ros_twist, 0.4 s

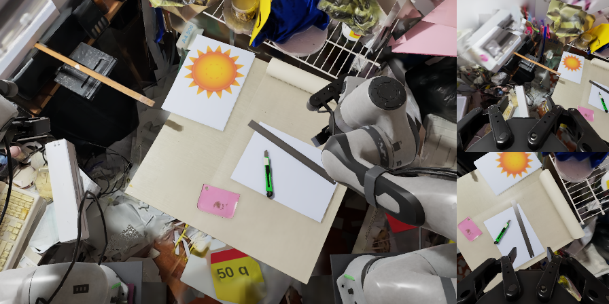R 381 -269 213, 17 4 -99, 54 -84 5, 72. L 350 440 417, 50 0 -86, -2 -100 -1, 88. Camera 3 14 1207, 32 -1 -95, -3 -100 0

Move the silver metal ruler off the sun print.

right_twist: {linear: {x: 0.018, y: 0.072, z: -0.121}, angular: {x: -0.07, y: 0.16, z: 0.33}}
right_gripper: {position: 0.067}
left_twist: {linear: {x: 0.000, y: 0.000, z: 0.000}, angular: {x: 0.00, y: 0.00, z: 0.00}}
left_gripper: {position: 0.088}
